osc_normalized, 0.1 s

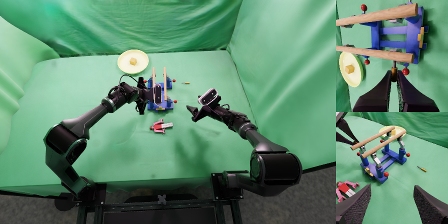R 326 -180 153, 66 57 -50, 65 -76 0, 69. L 385 44 122, 49 -17 -85, -87 0 -50, 9. Camera -89 -36 883, 45 -2 -89, -3 -100 1

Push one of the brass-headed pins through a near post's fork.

[0.000, 0.000, 0.000, 0.000, 0.000, 0.000, -0.40, 0.000, 0.000, 0.000, 0.000, 0.000, 0.000, 1.00]
